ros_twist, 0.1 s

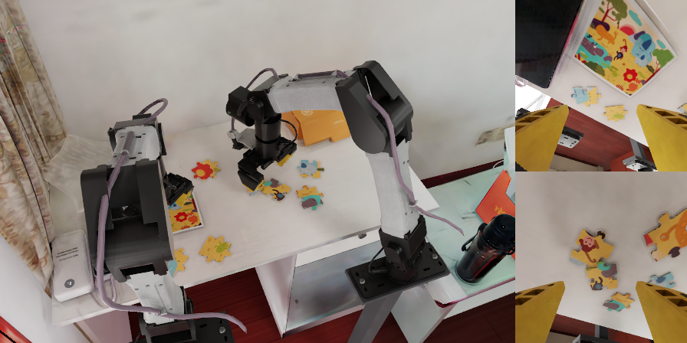R 319 -59 51, -1 -1 -100, 50 -87 0, 91. L 246 203 93, -2 -1 -100, 61 -79 -1, 90. Camera -301 187 852, 61 -21 -77, -33 -94 0

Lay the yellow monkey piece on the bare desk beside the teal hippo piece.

right_twist: {linear: {x: -0.024, y: -0.042, z: -0.014}, angular: {x: 0.24, y: -0.19, z: 0.35}}
right_gripper: {position: 0.079}
left_twist: {linear: {x: 0.000, y: 0.000, z: 0.000}, angular: {x: 0.00, y: 0.00, z: 0.00}}
left_gripper: {position: 0.091}
